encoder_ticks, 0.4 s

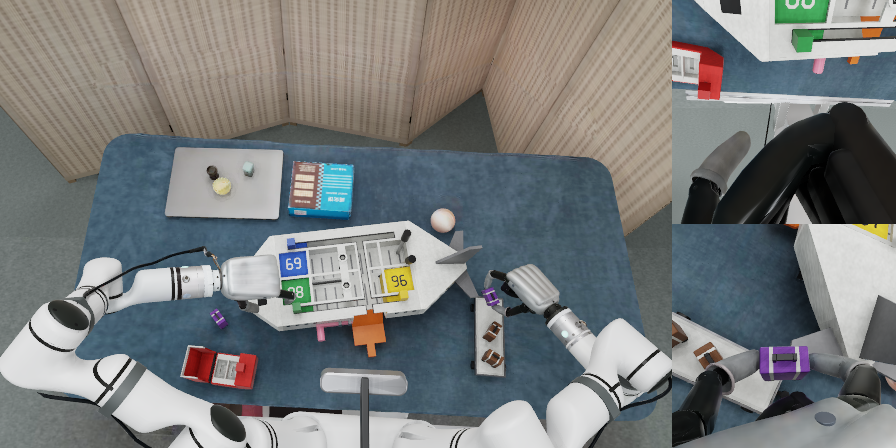R joints 35 -75 -31 -67 -84 89 31, 337 -302 144, -3 62 -79, 90 36 25, 37, tips 2 95 126, -7 128 147, -14 80 85, -30 80 74, -46 82 67. L joints -46 -43 -2 -90 141 73 -30, 265 178 281, -33 -26 -91, 20 -96 20, 53, tips 10 88 132, 27 135 147, 22 86 74, 40 82 70, 57 84 61. Camera -16 50 1337, 40 0 -92, 3 -100 1
2447,1197,1693,1290,1087,3066,2402,37,2,95,126,-7,128,147,-14,80,85,-30,80,74,-46,82,67,1524,1562,2025,1022,3652,2881,1710,53,10,88,132,27,135,147,22,86,74,40,82,70,57,84,61

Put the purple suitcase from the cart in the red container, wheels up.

2449,1142,1735,1135,978,3245,1922,0,2,95,126,-7,128,147,-14,80,85,-30,80,74,-46,82,67,1317,1467,2090,1135,3623,2791,1293,59,10,89,131,27,134,147,22,86,74,40,82,70,57,84,62
